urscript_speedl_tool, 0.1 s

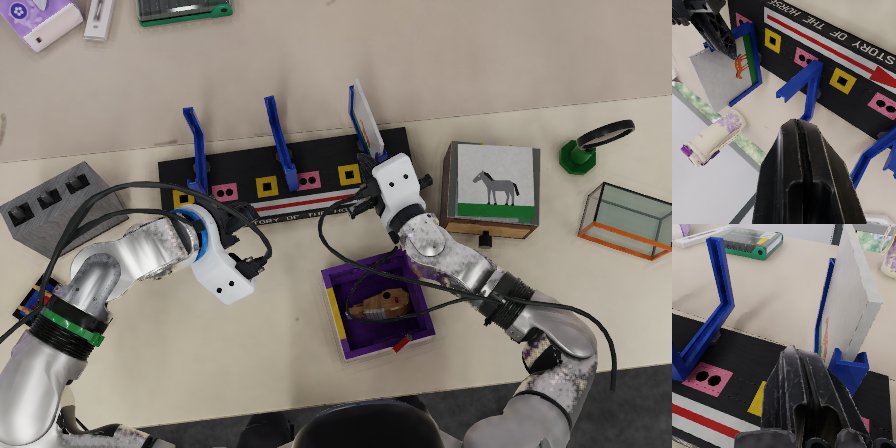R 38 862 342, -48 27 83, 86 -1 50, 0. L -106 777 240, 46 75 46, -75 61 -25, 0. Camera 958, 0 96 28, 100 0 0

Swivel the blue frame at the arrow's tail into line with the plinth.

speedl(in_tool([0.007, 0.089, -0.011, 0.03, 0.01, 0.01]), a=5) # right
rq_move(255) # right
speedl(in_tool([0.000, 0.000, 0.000, 0.00, 0.00, 0.00]), a=5) # left
rq_move(255) # left
